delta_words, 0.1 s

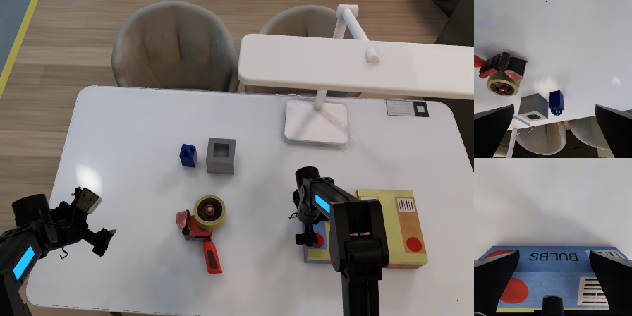R 182 1049 362, -1 100 -1, 3 1 100, 83. L -345 871 303, 31 82 48, -85 2 53, 83. Camera 1104, -1 87 49, 100 1 0

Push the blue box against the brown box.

R left 8 up 1 away 1 tipright 1 open 1 L right 0 open 1
